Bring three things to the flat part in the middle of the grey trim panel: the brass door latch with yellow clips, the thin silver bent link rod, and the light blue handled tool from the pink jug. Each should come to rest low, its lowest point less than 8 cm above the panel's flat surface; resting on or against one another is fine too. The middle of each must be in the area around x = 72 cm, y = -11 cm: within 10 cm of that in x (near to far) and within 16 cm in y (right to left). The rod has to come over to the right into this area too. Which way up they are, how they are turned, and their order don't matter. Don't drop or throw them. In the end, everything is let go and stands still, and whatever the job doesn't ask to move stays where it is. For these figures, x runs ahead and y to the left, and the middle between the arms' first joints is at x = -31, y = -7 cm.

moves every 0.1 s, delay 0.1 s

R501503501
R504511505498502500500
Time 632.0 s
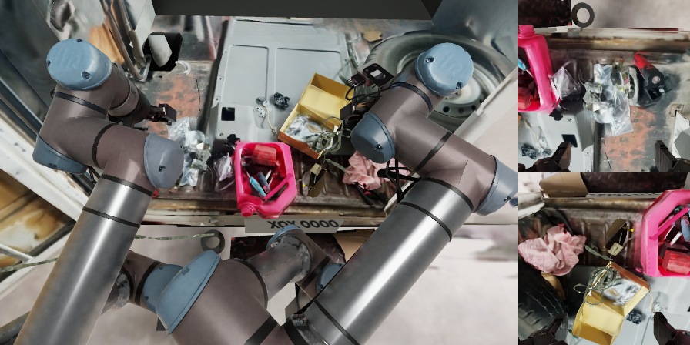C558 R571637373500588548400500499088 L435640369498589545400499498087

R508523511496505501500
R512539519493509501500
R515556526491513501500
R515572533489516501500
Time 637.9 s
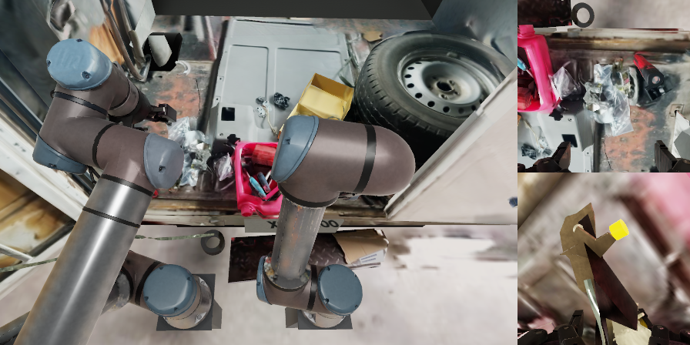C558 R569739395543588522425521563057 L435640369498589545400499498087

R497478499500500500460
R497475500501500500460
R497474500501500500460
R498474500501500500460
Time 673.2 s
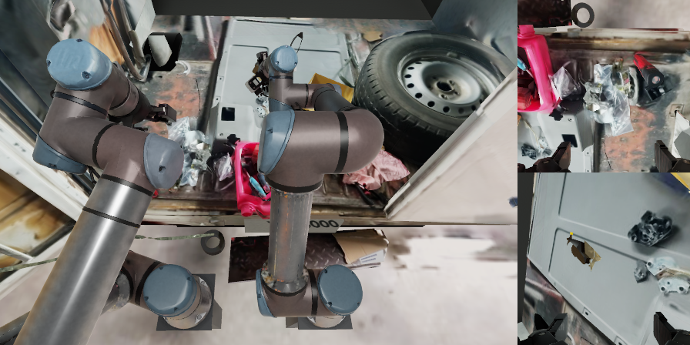C558 R503687468476575562511565425088 L435640369498589545400499498087

R496496370478534527500
R497502368478535526500
R498505398483527520500
R498510399484527519500
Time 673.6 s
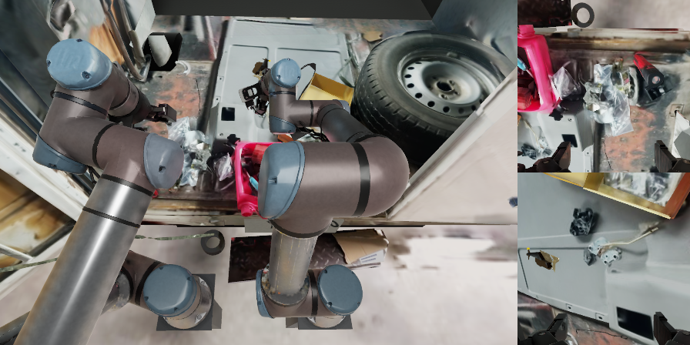C558 R502686438475580555476550417088 L435640369498589545400499498087

R499515398484527518500
R499520391483529519500
R500525386482530519500
R500529387481530518500
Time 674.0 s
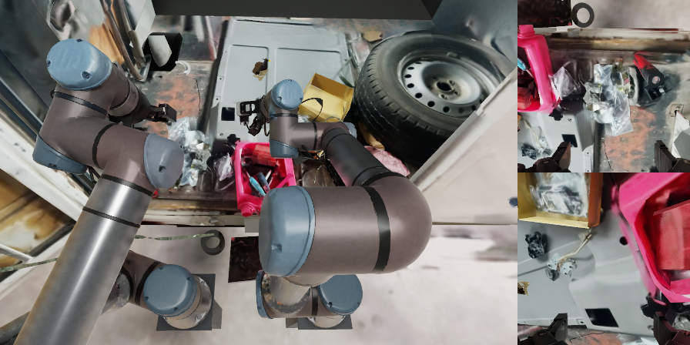C558 R502689414475583550451533420088 L435640369498589545400499498087

R500532392482529517500
R501533400483528515500
R501533410485525513500
R501532421487523511500
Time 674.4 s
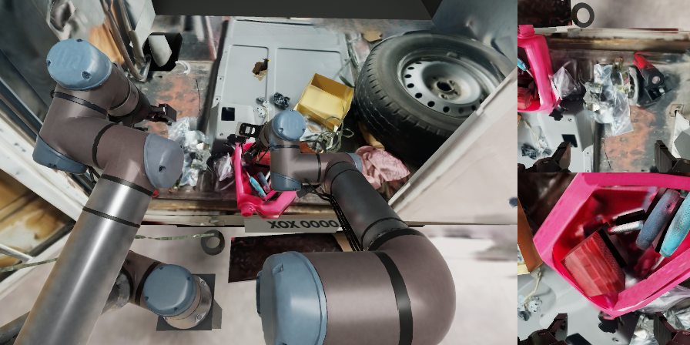C558 R502696388474586544429514431088 L435640369498589545400499498087

R501529433489519509500
R501524447491515507500
R500518462493511505500
R500512475496507503500
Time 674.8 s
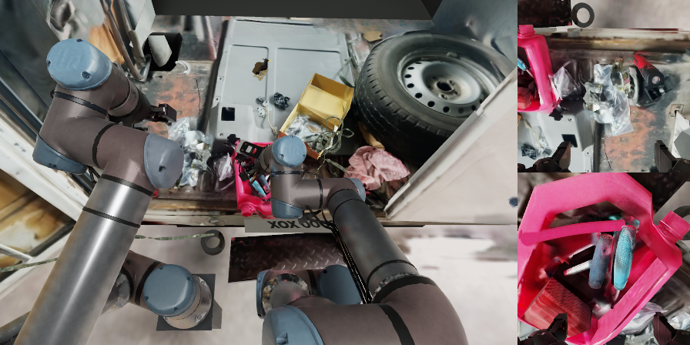C558 R502702373474588540419503442088 L435640369498589545400499498087

R500507486497504502500
R500504492
R500503496
R500502498
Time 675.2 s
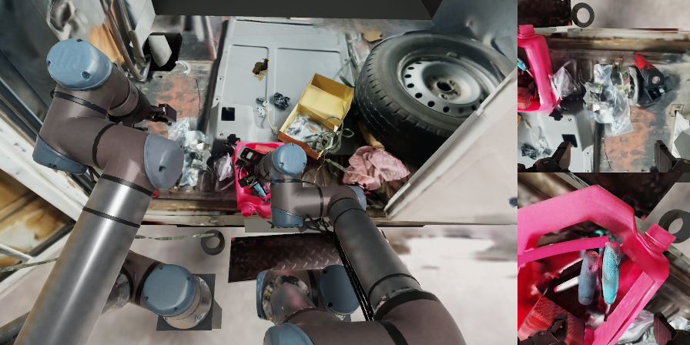C558 R502704370474588539417500444088 L435640369498589545400499498087

R500501499
R500501499
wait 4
R498503501500500500460
R497506503500501500460
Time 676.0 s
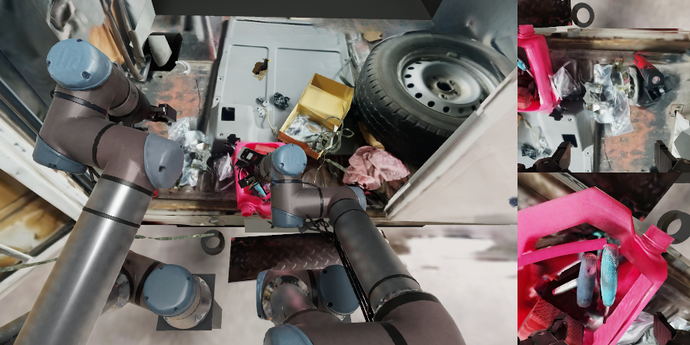C558 R502704369474588539417500445088 L435640369498589545400499498087

R497506503500501500460
R497508503
R497508503500500500460
R497509504500500500462
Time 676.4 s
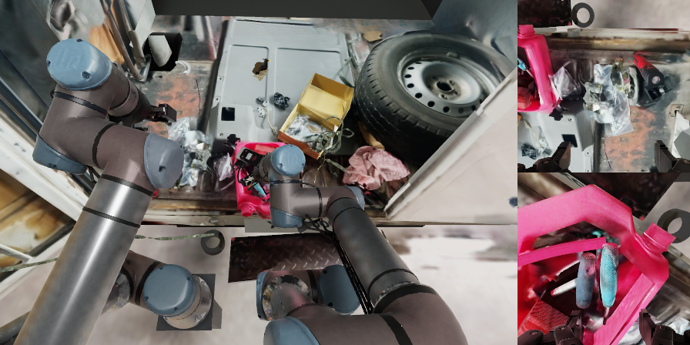C558 R501706370474588539416500445048 L435640369498589545400499498087

R497509504501500500477
R497508504501500500477
R497508503500500500481
R497507503500500500493
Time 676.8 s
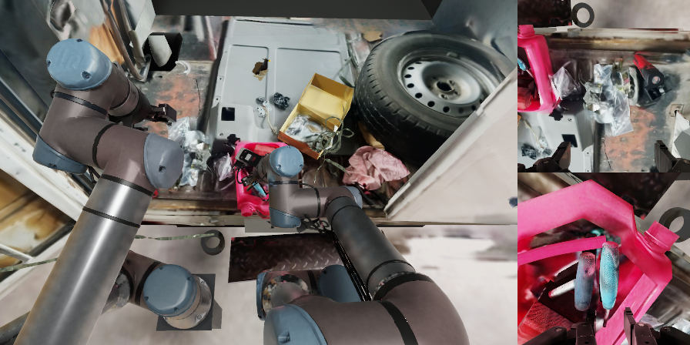C558 R501708371474588539416500445025 L435640369498589545400499498087

R498506503
R498506503
R498505502
R498505502
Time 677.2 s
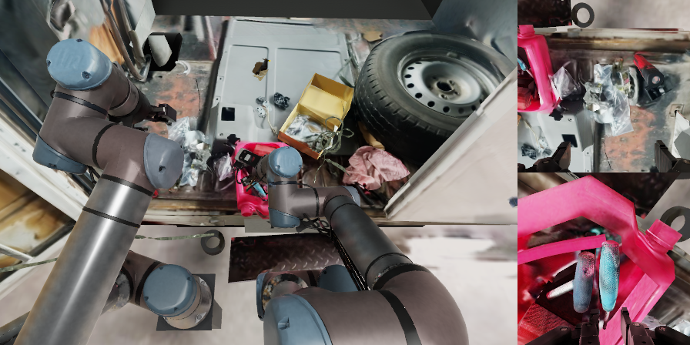C558 R500709372474588539416500445025 L435640369498589545400499498087

R498505502
R499504502
R499504502
R499504502
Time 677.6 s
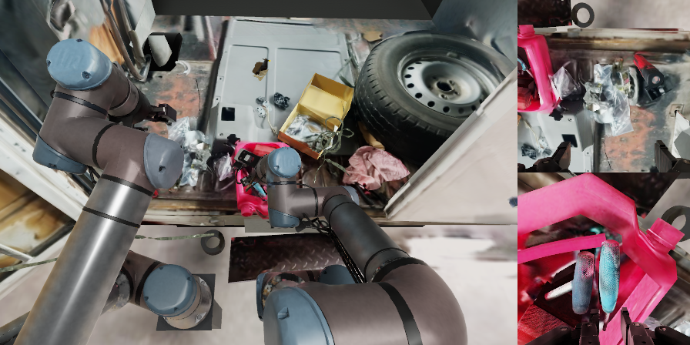C558 R500710372474588539416500445025 L435640369498589545400499498087

R499504502
R499504502
R498504502
R498504501
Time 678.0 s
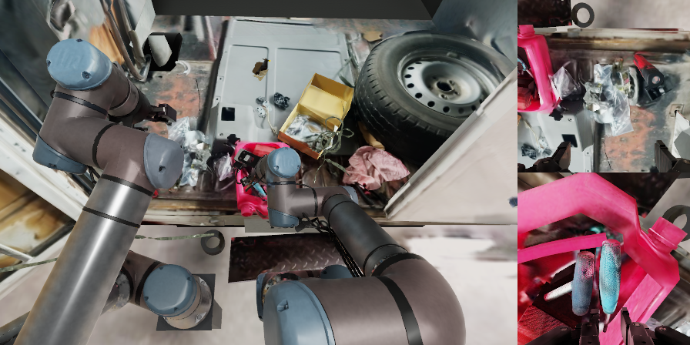C558 R500711373474588539416500445025 L435640369498589545400499498087

R498504501
R499503501
R499502501
hold
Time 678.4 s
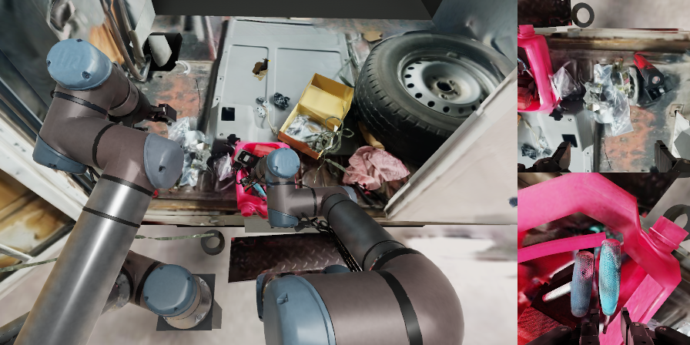C558 R499712373474588539416500445025 L435640369498589545400499498087

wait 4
R498505503
R497510505
R496513506
R495516507
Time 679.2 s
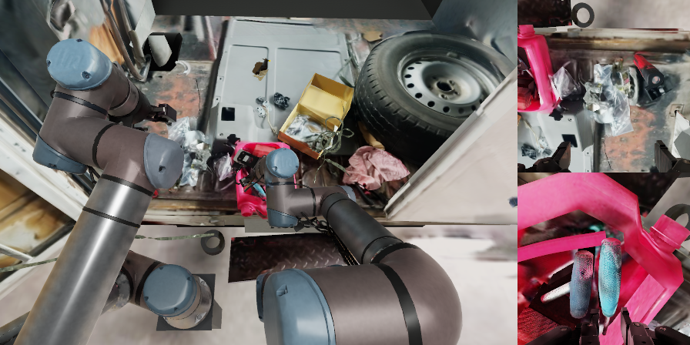C558 R499714374474588539416500445025 L435640369498589545400499498087

R495517507
R496516506
R496513505
R498509503500500500476
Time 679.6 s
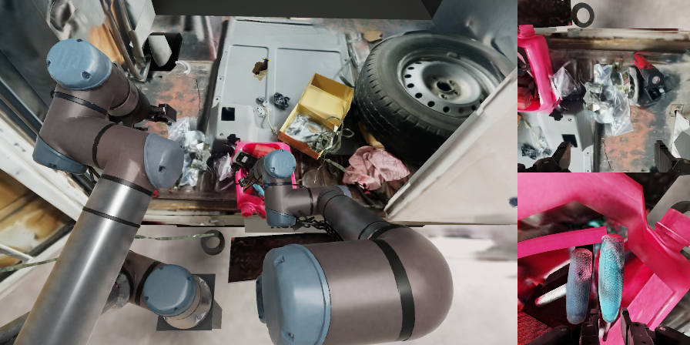C558 R498717376474588539416500445025 L435640369498589545400499498087

R499506502500500500476
R499503501500500500476
hold
R500501500500500500482
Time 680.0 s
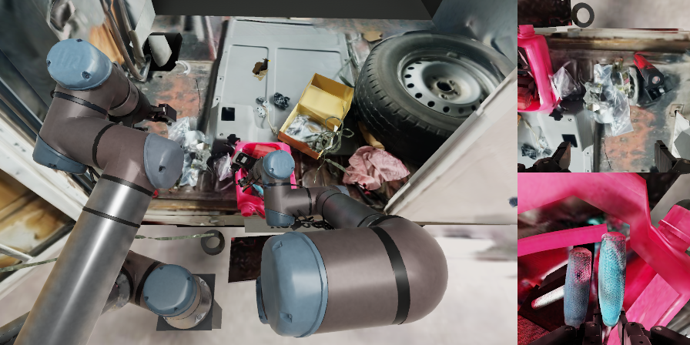C558 R497719376474588539416500445018 L435640369498589545400499498087

R500501499500500500483
R501495499500500500483
R501488499
R501483500
R501477501
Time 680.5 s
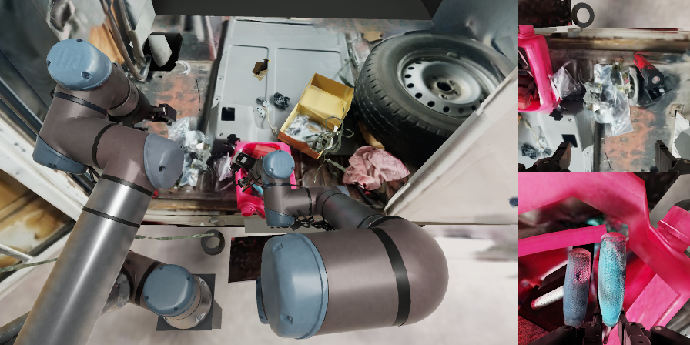C558 R497718376474588539416500445018 L435640369498589545400499498087

R501475502
R501474502
R501473502
R502473502
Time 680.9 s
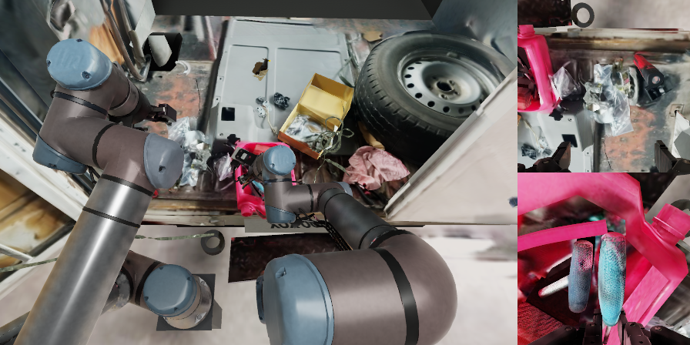C558 R498712376474588539416500445018 L435640369498589545400499498087

R502473502
R502473501
R501479501
R501485501
